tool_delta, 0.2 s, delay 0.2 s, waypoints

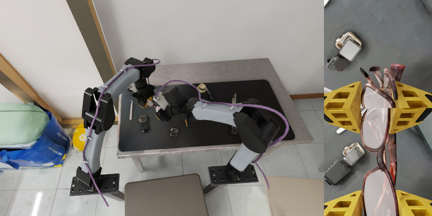R -18 764 453, -52 76 39, 60 0 80, 29. L -87 758 501, 13 99 -10, 62 0 79, 28. Camera 861, -1 85 53, 100 2 0

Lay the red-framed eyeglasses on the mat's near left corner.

R495499502501498499529 L499499501499499500492
